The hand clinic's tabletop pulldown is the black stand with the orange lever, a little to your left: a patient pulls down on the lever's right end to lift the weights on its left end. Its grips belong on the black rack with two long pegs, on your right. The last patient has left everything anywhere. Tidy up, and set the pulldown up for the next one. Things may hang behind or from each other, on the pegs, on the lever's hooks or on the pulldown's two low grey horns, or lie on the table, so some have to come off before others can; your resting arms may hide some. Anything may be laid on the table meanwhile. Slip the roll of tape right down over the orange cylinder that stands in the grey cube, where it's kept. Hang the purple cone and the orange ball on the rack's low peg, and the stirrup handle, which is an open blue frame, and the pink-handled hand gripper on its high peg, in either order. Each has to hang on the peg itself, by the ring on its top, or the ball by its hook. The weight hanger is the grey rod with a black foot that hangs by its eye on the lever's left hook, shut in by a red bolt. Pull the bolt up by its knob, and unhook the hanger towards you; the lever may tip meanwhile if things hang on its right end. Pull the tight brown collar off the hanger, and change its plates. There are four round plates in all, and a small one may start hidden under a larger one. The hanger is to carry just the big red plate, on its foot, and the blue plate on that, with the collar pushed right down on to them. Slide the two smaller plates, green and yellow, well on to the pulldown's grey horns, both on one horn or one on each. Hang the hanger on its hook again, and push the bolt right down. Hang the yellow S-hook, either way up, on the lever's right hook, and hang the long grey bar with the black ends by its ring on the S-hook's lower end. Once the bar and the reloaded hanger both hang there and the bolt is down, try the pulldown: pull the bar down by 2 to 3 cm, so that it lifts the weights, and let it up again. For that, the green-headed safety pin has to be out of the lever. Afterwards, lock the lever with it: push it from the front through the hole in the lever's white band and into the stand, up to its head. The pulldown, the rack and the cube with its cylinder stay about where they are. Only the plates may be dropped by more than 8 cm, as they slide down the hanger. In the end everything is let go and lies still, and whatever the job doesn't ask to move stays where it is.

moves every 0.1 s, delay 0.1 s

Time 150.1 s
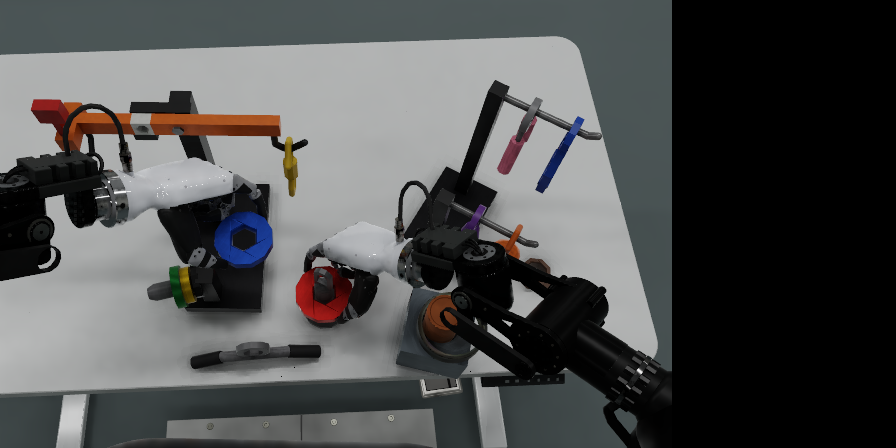C565 R495709323432561458446497584077e581652271 L473671327565561455555502583068e391608272

R500507498
R500503499500500500519
R500501499500500500519
R499500499500499500515
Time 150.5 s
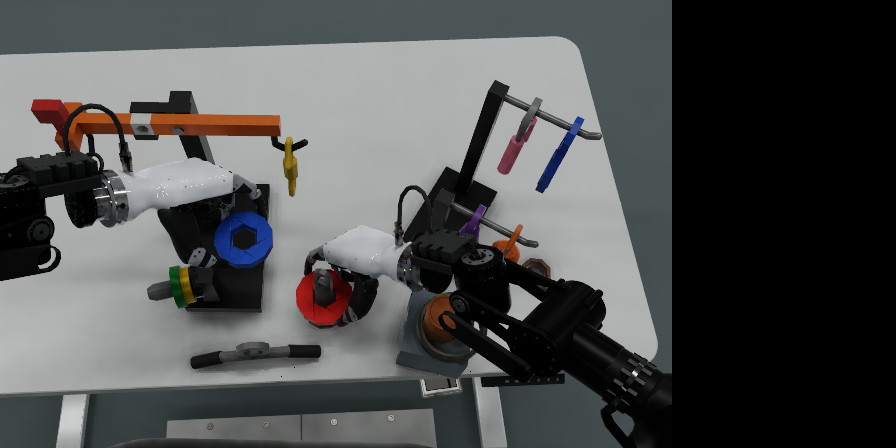C565 R495711323432561458446497584083e581653271 L473671327565561455555502583068e391608272

R500500499500499500505
hold
hold
hold
